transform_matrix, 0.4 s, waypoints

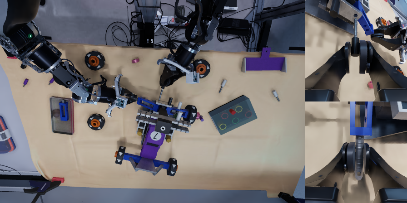R 333 -73 54, 30 77 -56, 95 -28 12, 12. L 261 44 93, 86 -43 -26, -18 -75 63, 11. Camera 120 12 679, 34 -2 -94, -2 100 -2
right matrix: 0.061 0.951 0.302 0.333 0.569 -0.282 0.773 -0.073 0.820 0.124 -0.558 0.054; gripper: 0.012
left matrix: 0.472 -0.182 0.862 0.261 0.498 -0.752 -0.432 0.044 0.727 0.634 -0.264 0.093; gripper: 0.011

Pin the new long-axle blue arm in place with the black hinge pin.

right matrix: 0.063 0.950 0.307 0.331 0.568 -0.287 0.771 -0.069 0.821 0.126 -0.558 0.054; gripper: 0.000
left gripper: 0.000
